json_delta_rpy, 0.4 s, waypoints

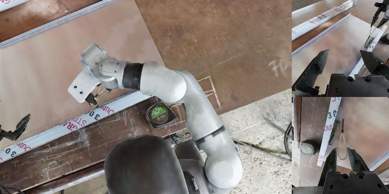R 298 42 112, -9 4 -100, 90 43 -6, 25. L 289 281 162, 58 -57 -58, -69 -72 1, 81. Camera 99 -7 956, 14 -5 -99, -32 -95 0

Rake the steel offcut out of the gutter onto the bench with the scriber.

{"right": {"position": {"x": 1.1, "y": 4.0, "z": -0.3}, "rotation": {"roll": 0.4, "pitch": -0.9, "yaw": 0.1}, "grip": 0.00}, "left": {"position": {"x": 0.0, "y": -0.1, "z": 0.0}, "rotation": {"roll": -0.1, "pitch": 0.0, "yaw": -0.1}, "grip": 1.00}}
